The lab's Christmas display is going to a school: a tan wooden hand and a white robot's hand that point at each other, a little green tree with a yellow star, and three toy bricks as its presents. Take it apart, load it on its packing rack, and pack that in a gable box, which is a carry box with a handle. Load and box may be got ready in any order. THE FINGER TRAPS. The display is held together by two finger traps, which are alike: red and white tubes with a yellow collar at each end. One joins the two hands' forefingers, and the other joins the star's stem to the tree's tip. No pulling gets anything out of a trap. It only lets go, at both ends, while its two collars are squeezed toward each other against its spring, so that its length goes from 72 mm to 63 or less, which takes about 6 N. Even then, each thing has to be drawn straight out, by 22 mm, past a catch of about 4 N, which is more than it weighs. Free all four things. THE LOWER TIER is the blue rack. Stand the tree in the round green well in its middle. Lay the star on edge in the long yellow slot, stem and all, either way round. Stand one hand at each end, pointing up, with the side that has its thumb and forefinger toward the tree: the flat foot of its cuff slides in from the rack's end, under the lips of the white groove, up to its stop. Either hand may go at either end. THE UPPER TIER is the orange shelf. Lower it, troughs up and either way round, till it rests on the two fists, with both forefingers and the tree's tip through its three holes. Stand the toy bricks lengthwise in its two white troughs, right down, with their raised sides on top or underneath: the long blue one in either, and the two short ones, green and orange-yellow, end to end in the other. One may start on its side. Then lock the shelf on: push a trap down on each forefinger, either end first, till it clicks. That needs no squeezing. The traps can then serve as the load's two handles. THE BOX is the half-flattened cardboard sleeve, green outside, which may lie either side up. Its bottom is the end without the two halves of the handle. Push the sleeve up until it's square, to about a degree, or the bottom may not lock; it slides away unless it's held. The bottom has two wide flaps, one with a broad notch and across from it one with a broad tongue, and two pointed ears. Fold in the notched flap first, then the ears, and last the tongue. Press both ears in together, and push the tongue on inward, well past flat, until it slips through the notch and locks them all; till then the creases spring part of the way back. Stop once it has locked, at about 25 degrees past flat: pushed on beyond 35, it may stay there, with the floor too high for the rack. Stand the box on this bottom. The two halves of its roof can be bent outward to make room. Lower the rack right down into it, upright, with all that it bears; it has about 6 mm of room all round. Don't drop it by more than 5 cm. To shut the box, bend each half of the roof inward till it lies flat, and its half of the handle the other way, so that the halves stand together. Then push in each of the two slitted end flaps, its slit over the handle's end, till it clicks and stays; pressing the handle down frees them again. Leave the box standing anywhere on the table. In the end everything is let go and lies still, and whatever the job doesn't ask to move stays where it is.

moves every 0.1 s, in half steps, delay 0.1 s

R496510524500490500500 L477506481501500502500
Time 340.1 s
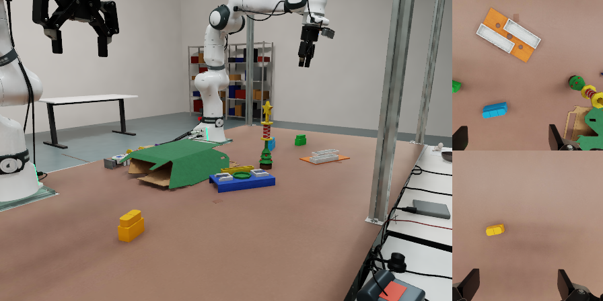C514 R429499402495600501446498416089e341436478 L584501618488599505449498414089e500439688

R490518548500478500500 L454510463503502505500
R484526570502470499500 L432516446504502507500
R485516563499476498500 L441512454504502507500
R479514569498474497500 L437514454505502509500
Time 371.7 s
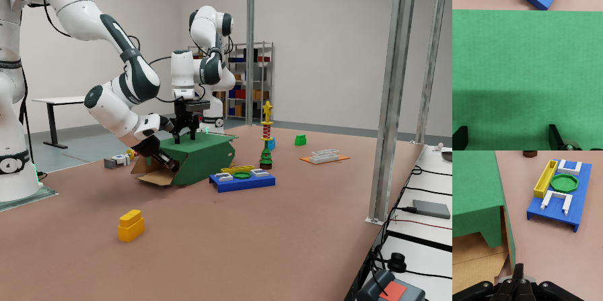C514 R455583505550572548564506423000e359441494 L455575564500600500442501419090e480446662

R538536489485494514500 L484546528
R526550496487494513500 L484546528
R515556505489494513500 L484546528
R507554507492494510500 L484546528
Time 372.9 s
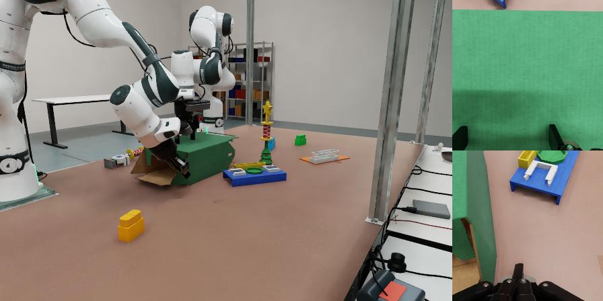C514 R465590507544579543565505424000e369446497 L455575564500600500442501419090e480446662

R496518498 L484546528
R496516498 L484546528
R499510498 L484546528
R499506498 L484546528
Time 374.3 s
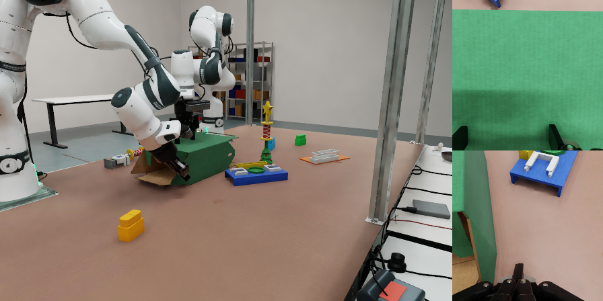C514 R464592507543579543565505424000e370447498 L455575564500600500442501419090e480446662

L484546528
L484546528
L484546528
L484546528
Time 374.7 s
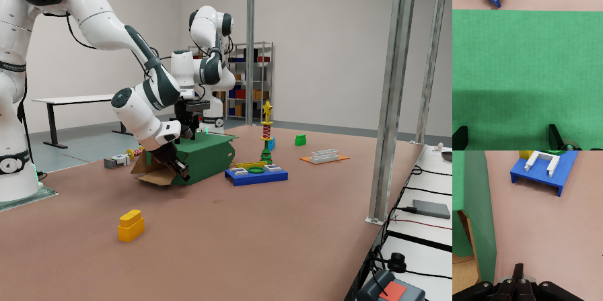C514 R464592507543579543565505425000e370448498 L455575564500600500442501419090e480446662

R483500510 L483546529
R464500522498502501500 L481546530
R447500532 L481546530
R431498540498504504500 L481546530
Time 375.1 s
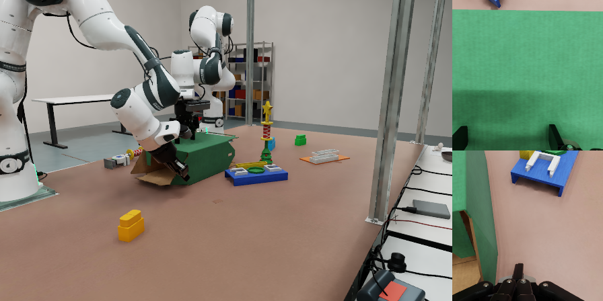C514 R463593508544579542565504424000e370447498 L455575564500600500442501419090e480446662

R427492545 L483546529
R426482548500504504500 L483546529
R436476556500504504500 L483546529
R444474562499506505500 L484546528
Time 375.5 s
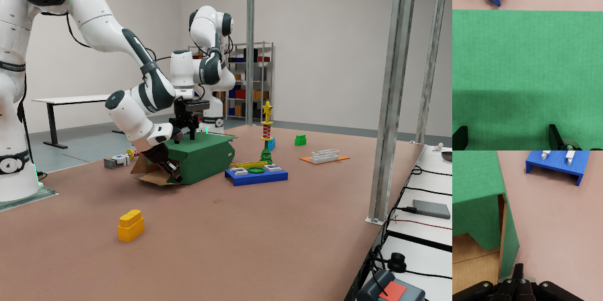C514 R456595514543581539562505422000e368447500 L455575564501600500441501419090e480446662

R467476560 L484546528
R483478557 L484546528
R496480543 L484546528
R505480535 L486546527
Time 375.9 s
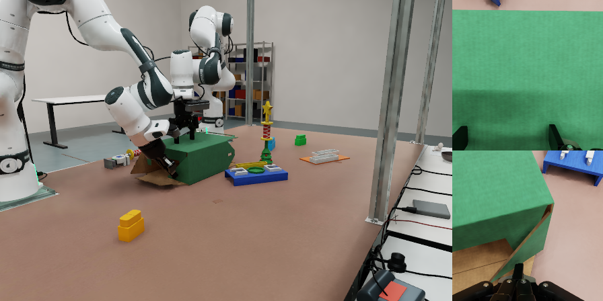C514 R452595522542583537562504421000e366446503 L454575564501600500441501419090e479446663

R507482526 L488546526
R506484522 L488546526
R504486518 L488546526
R503486517 L488546526
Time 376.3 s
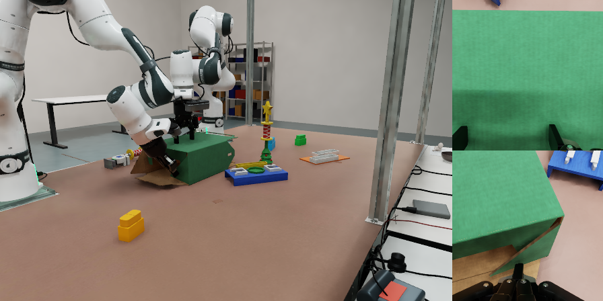C514 R452594524542583537562504421000e366445503 L454575564501600500441501419090e479446663

R479480496 L488546526
R458472477 L488546526
R450470472 L488546526
R433460459 L488546526
R420452453 L488546526
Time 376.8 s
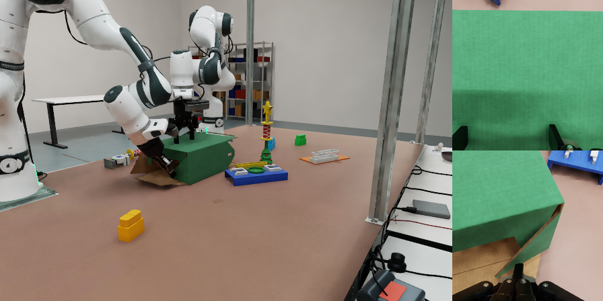C514 R449594522542583537561504421000e364444502 L454575564501600500441501419090e479446663

R429454461 L488546526
R422456491506496499500 L488546526
R415460522506492499500 L488546526
R415466540506492499500 L488546526
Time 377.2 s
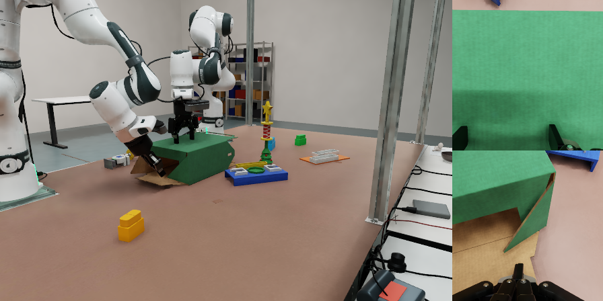C514 R441591516542584536559504420000e357441499 L454575564501600500441501419090e479446663

R407468555507490500500 L488546526
R404468561507492500500 L488546526
R407468559507492500500 L488546526
R406468557504492500500 L488546526
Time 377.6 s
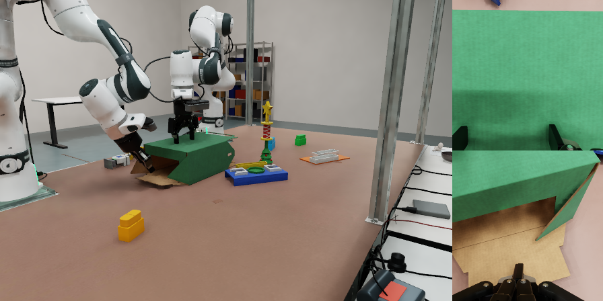C514 R430589523539583539562507422000e350438499 L454575564501600500441501419090e479446663

R405468556504492500500 L488546526
R409468551504494500500 L488546526
R407468552504494500500 L488546526
R407468552504494500500 L488546526
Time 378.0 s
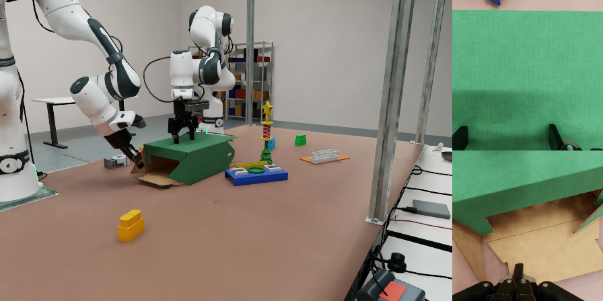C514 R418588532537584541564509424000e343436499 L454575564501600500441501419090e479446663

R411468550503492498500 L488546526
R409470551503492498500 L488546526
R409470551503492498500 L488546526
R412470547503494498500 L488546526
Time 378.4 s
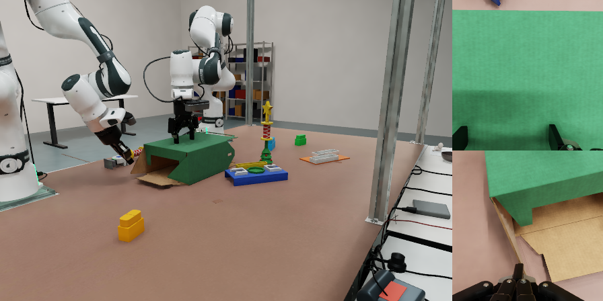C514 R406586540534584542566510426000e336435499 L454575564501600500441501419090e479446663

R452492544503494498500 L488546526
R491516538 L488546526
R518528529 L488546526
R535540526 L488546526
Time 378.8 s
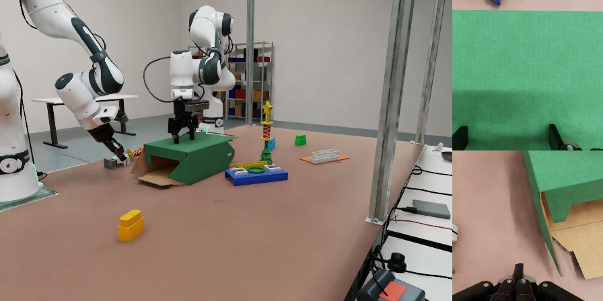C514 R398586547534583544568510428000e332434500 L454575564501600500441501419090e479446663

R532540522 L488546526
R526536519 L488546526
R518526517 L488546526
R513516513 L488546526
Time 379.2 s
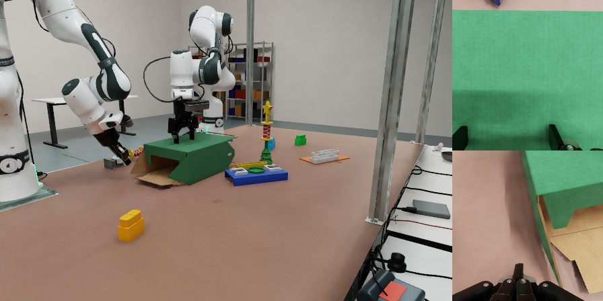C514 R402591549534584543568510428000e341436504 L454575564501600500441501419090e479446663

R511506510 L488546526
R509500506 L488546526
R529498487505498497500 L488546526
R548498468504494495500 L488546526
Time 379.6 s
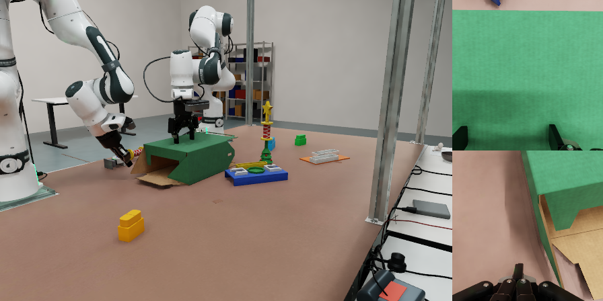C514 R403592550533584543568510428000e344437505 L454575564501600500441501419090e479446663

R568498454502490496500 L488546526
R577500446503490498500 L488546526
R582502462503488498500 L488546526
R584504479503484498500 L488546526
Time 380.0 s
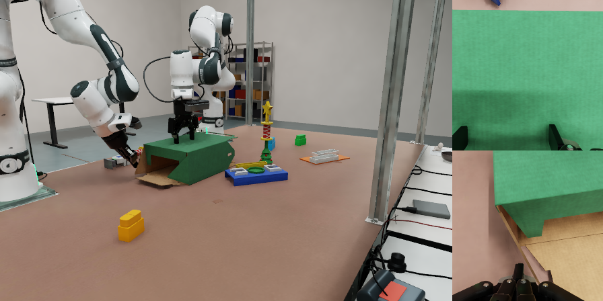C514 R412591544533584544572507431000e346437503 L454575564501600500441501419090e479446663

R569506505503486501500 L488546526
R552506524504492502500 L488546526
R532506530505496504500 L488546526
R521506527503496505500 L488546526
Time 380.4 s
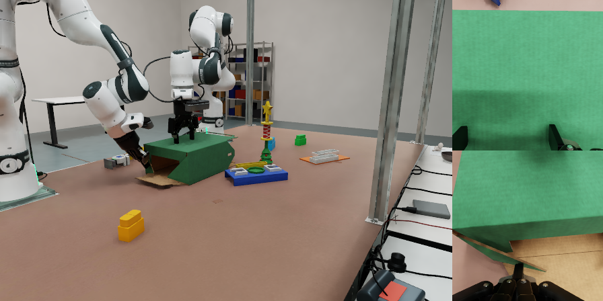C514 R422592543533583545575506435000e351439503 L454575564501600500441501419090e479446663

R513504520503496505500 L488546526
R507500519 L488546526
R502500515 L488546526
R499498514 L488546526
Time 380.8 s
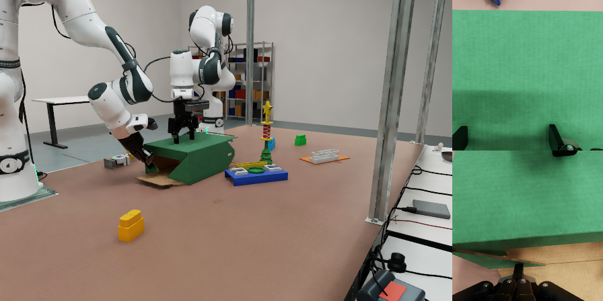C514 R425592545532583546576506435000e354440504 L454575564501600500441501419090e479446663

R487492487 L488546526
R477488458 L488546526
R470484443 L488546526
R465478420501500502500 L488546526
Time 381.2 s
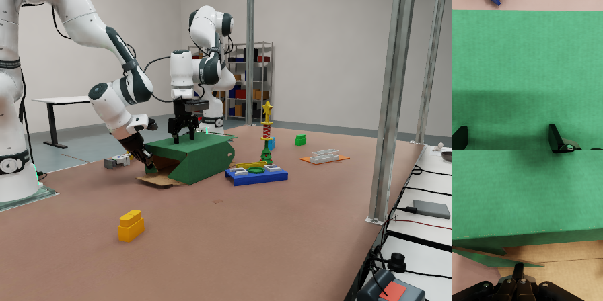C514 R424593543531584545576506436000e354440503 L454575564501600500441501419090e479446663

R462468411501498502500 L488546526
R464464421 L488546526
R471464422498496501500 L488546526
R477466420494494501500 L488546526
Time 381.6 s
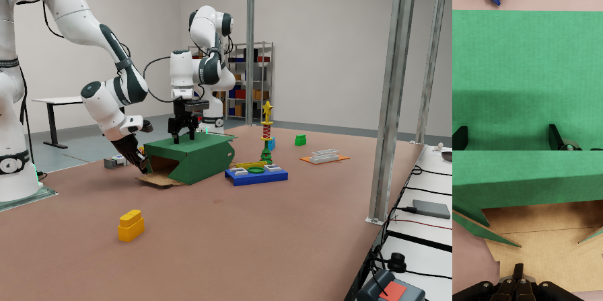C514 R422593529531586542576504435000e351438500 L454575564501600500441501419090e479446663

R482472429492494502500 L488546526
R488480423490494504500 L488546526
R489488420488494503500 L488546526
R487490440490496504500 L488546526
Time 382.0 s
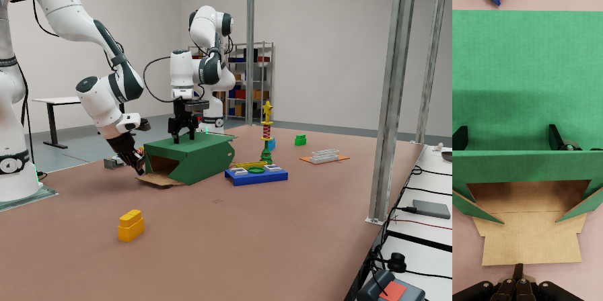C514 R422591518529588538578501438000e347437497 L454575564501600500441501419090e479446663

R488508470 L488546526
R490522495 L488546526
R488524503 L488546526
R491534505 L488546526
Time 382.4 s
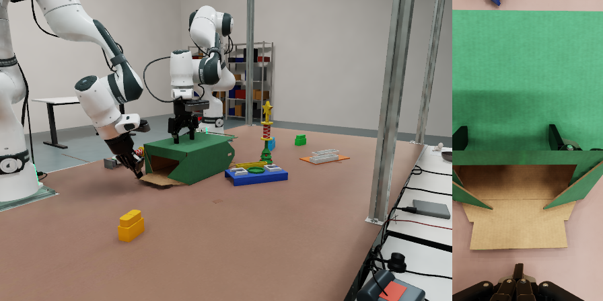C514 R422592512529589535579499438000e348437496 L454575564501600500441501419090e479446663

R498536508 L488546526
R504536510 L488546526
R504528510 L488546526
R502526508 L488546526
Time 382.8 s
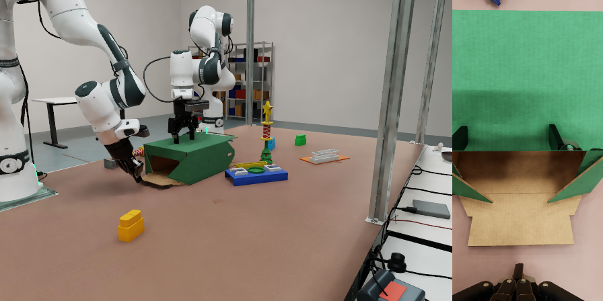C514 R422596513528589535579499439000e352438497 L454575564501600500441501419090e479446663

R502522508 L488546526
R502520508 L488546526
R502520508 L488546526
R501520509 L488546526
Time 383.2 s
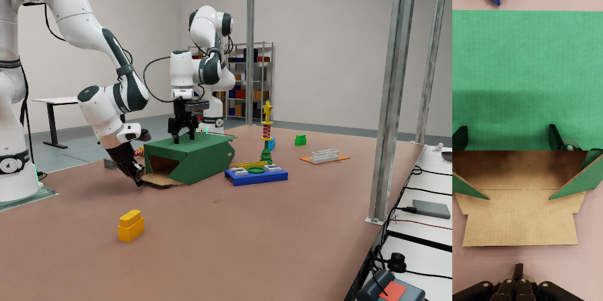C514 R422599513528590535579499439000e357440498 L454575564501600500441501419090e479446663

R500516507 L488546526
R500512507 L488546526
R500506507 L488546526
R499502505 L488546526
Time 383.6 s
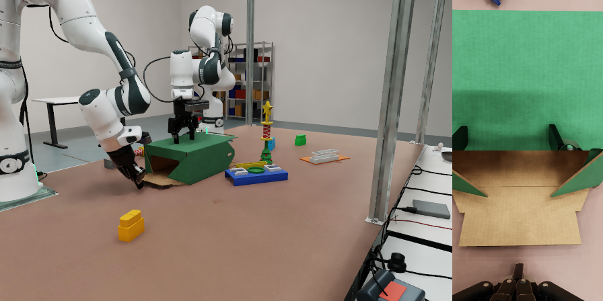C514 R422602513527590534579499439000e359441498 L454575564501600500441501419090e479446663

R499500505 L488546526
R499500505 L488546526
R499500505 L488546526
R499502505 L488546526
R496502505 L488546526
R496502505 L488546526
R496502505 L488546526
R498500504 L488546526
R498500504 L488546526
R498500504 L488546526
R498500504 L488546526
R498500504 L488546526
R499500505 L488546526
R499500505 L488546526
R502502511 L490546522
R507504515 L492546521
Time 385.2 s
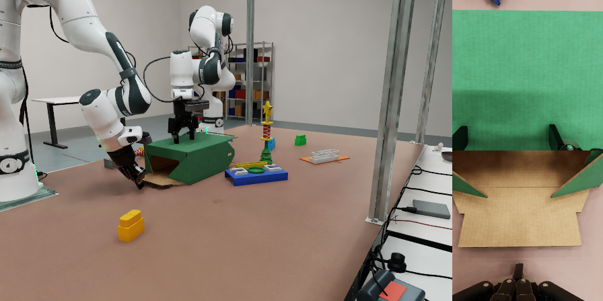C514 R422602514527590534579499439000e360442498 L454575564501600500441501419090e479446663

R514504522 L495546519
R518504526 L499546517
R518504526 L502546515
R500500500500500500500 L500500500500500500500
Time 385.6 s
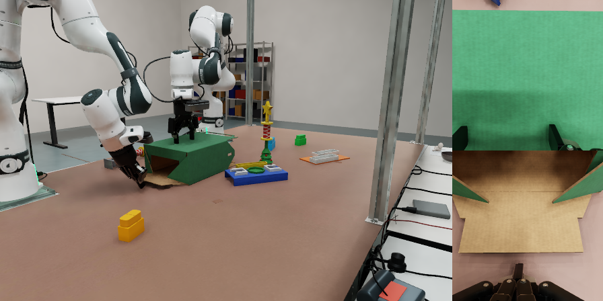C514 R423602515528590535580499439000e360442499 L454575564501600500441501419090e479446663

R500500500
R495500496
R495500496
R495500496
R495500496 L501510502
R495500496 L501520502503500501500
R495500496 L502530503
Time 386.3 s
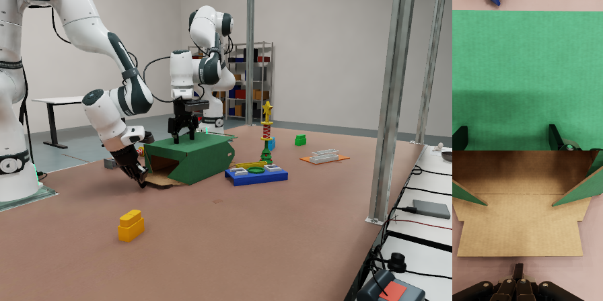C514 R424602516528589535580499440000e360442499 L454575564501600500441501419089e479446663

R495500496 L502538503
R495498499 L502538503
R495494503501502502500 L502538503
R500494507 L500538504
R503494512 L500538504
R505494516 L500538504
R507494519 L500538504
R510492520 L500538504
R510494520 L500538504
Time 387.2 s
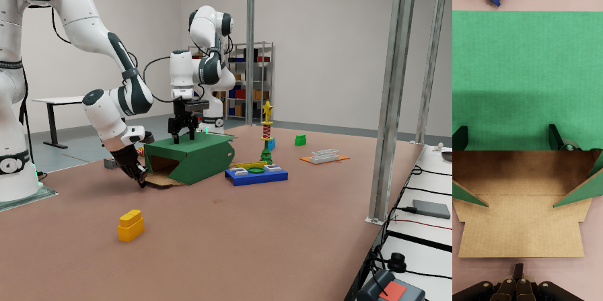C514 R424602517528589535580499440000e360442499 L454575564501600500441501419089e479446663

R509494515 L500538504
R507496512 L500538504
R509486515 L500538504
R513476520 L500538504
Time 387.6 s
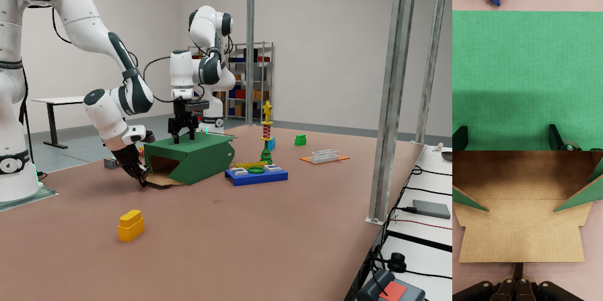C514 R425601518528589536580499440000e360442499 L454575564501600500441501419089e479446663

R516466526504502500500 L500538504
R518458529509500499500 L500538504
R523450533520500495500 L500538504
R523446538528500492500 L500538504
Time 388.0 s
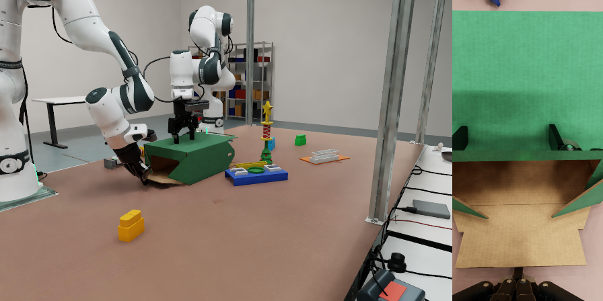C514 R426600519528589537579501438000e360442499 L454575564501600500441501419089e479446663

R518452529525500492500 L500538504
R514458519528500492500 L500538504
R509464518529500494500 L500538504
R509466518531498493500 L500538504
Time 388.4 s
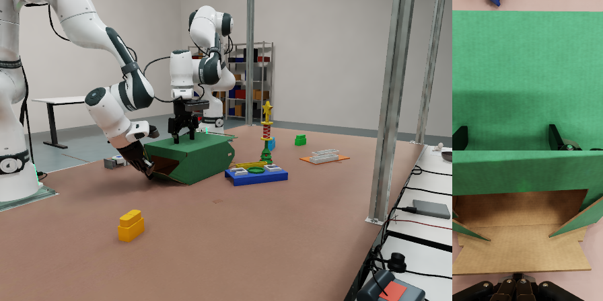C514 R429596523531583546578505438000e358441498 L454575564501600500441501419089e479446663

R507468515524498493500 L500538504
R508468516524496493500 L500538504
R509468518526496493500 L500538504
R511468522531496493500 L500538504
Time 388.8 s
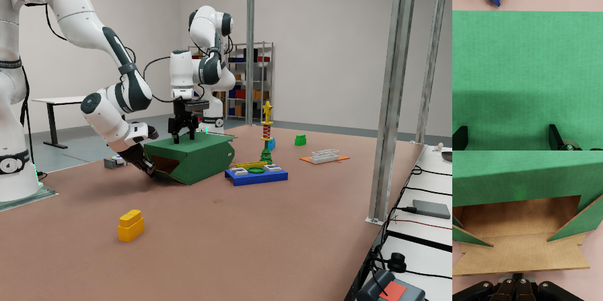C514 R431594525533577555577511438000e358441495 L454575564501600500441501419089e479446663

R507474515525496494500 L500538504
R501482509517496497500 L500538504
R497490507509494499500 L500538504
R494492509507494500500 L500538504
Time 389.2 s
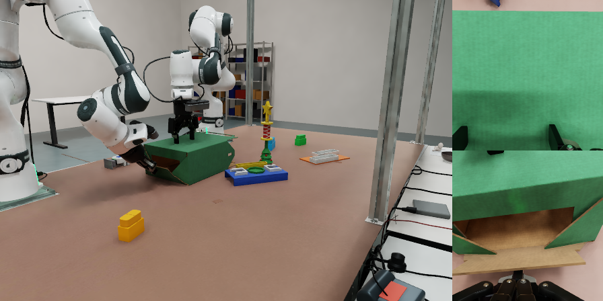C514 R433592526536570562577515438000e358441494 L454575564501600500441501419090e479446663

R494492509504492500500 L500538504
R494492509504492500500 L500538504
R494492509504492500500 L500538504
R494492509504494500500 L500538504
R494492509505494501500 L500538504
R495492508505494501500 L500538504
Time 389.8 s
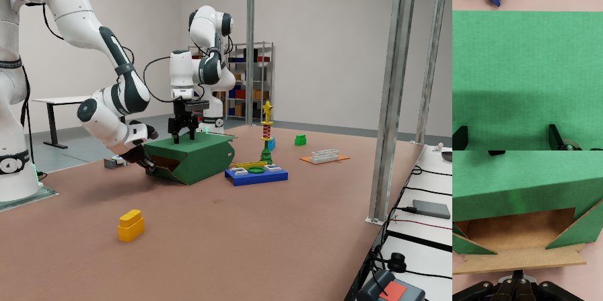C514 R432592527536569562577515439000e358441494 L454575564501600500441501419090e479446663

R495492508505496501500 L500538504
R496494505505496501500 L500538504
R496494505 L500538504
R496494505 L500538504
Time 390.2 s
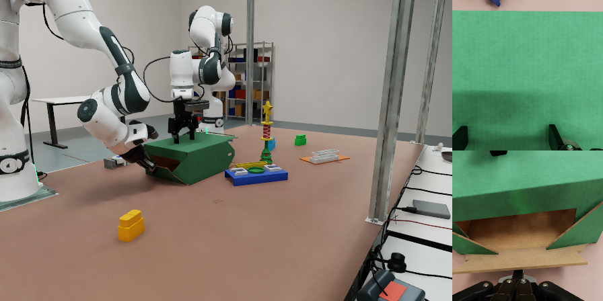C514 R432591527536569563578515439000e358441493 L454575564501600500441501419090e479446663

R496494505 L500538504
R496494505 L500538504
R498494504 L500538504
R498496504 L500538504
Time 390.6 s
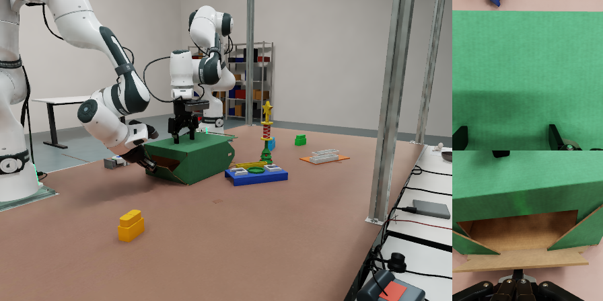C514 R432591527535568564579516441000e359441493 L454575564501600500441501419090e479446663

R498498504 L500538504
R499498503 L500538504
L500538504
L500538504
L500538504
L500538504
L500538504
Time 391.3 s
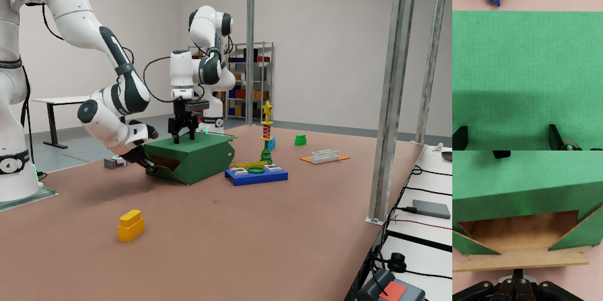C514 R432591527534568565579516441000e359441493 L454575564501600500441501419090e479446663

L500538504
L500538504
R508496514506500499500 L502544503
R518494526513500499500 L502550503
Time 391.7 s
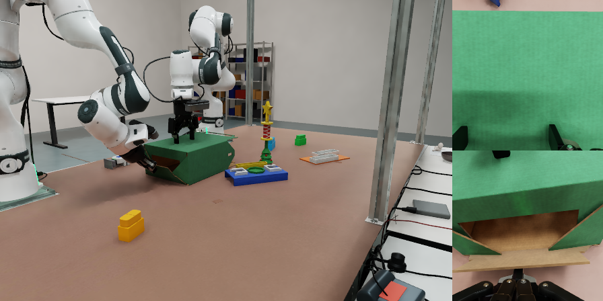C514 R432591528534568565579517441000e359441493 L454575564501600500441501419090e479446663

R525496534519500500500 L502550503
R534500536522500501500 L502550503
R538504535519500500500 L502550503
R540508534516498500500 L502550503
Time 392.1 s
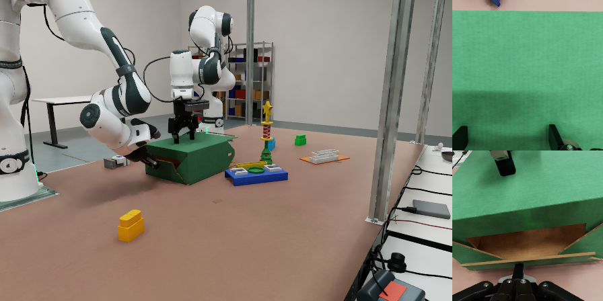C514 R434588533534561572579523443000e360442493 L455575564501600500441501419090e479446663

R538512531510498501500 L502550503
R536512528507500500500 L502550503
R529512520 L502550503
R527510521 L502550503
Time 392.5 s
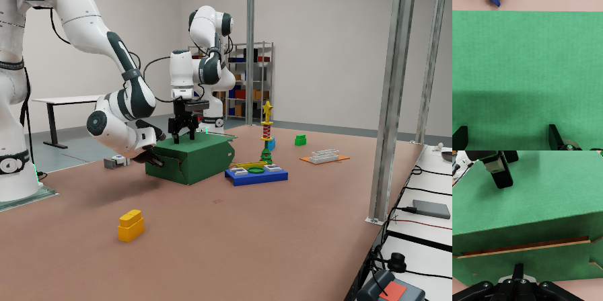C514 R437588537533556576580526446000e365444493 L455575564501600500441501419090e479446663

R525510522 L502550503
R526508524 L502550503
R527508526 L502550503
R529508529 L502550503
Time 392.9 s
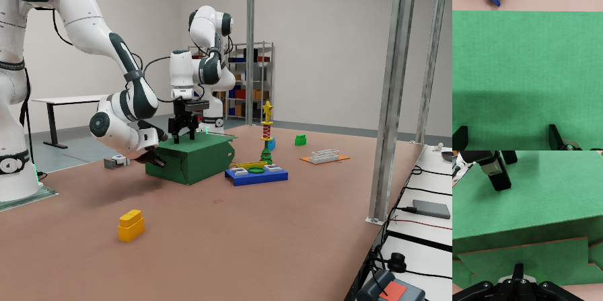C514 R438589538533555577580527446000e366445493 L455575564501600500441501419090e479446663

R533508534 L502550503
R531508532 L502550503
R530508531 L502550503
R528508527 L502550503
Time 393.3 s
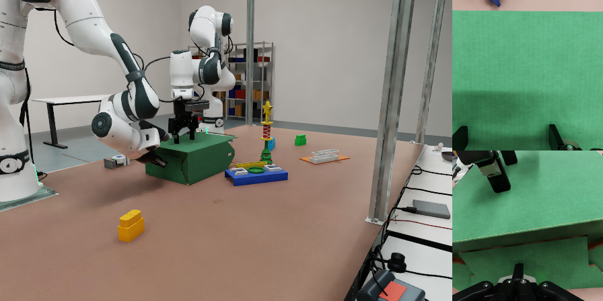C514 R439589539533555577580527447000e367445493 L455575564501600500441501419090e479446663

R527508526 L502550503
R526508524 L502550503
R526508524 L502550503
R526508524 L502550503
R526508524 L502550503
R526508524 L502550503
R529508529 L502550503
R531510532 L502550503
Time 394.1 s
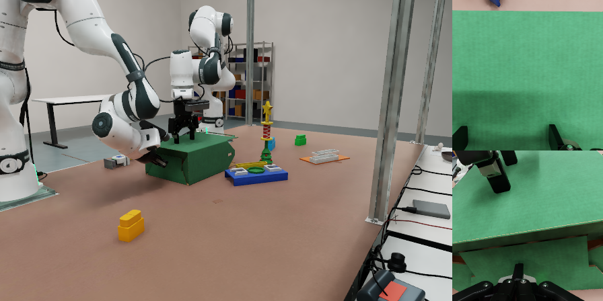C514 R439589539533555577580528447000e367445493 L455575564501600500441501419090e479446663

R535510537 L502550503
R535512537 L502550503
R534514536 L502550503
R533514534496504500500 L502550503
